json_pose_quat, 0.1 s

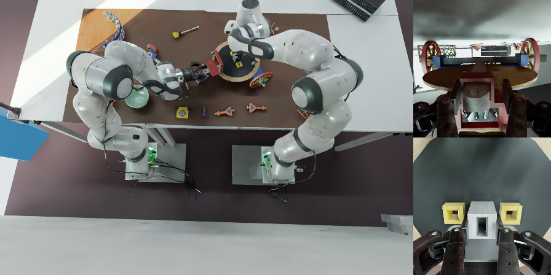R 517 -136 121, -1 0 -100, 91 41 0, 33. L 454 20 73, 40 -88 -24, 91 41 3, 53. Camera -219 11 1142, 25 1 -97, 3 -100 0
{"right": {"position": [0.517, -0.136, 0.121], "rotation": [0.004, -0.542, -0.840, 0.000], "gripper": 0.033}, "left": {"position": [0.454, 0.020, 0.073], "rotation": [0.522, 0.436, 0.656, -0.327], "gripper": 0.053}}

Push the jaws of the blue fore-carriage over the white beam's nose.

{"right": {"rotation": [0.004, -0.543, -0.840, 0.000], "gripper": 0.000}, "left": {"position": [0.437, 0.043, 0.083], "rotation": [0.519, 0.436, 0.654, -0.335]}}
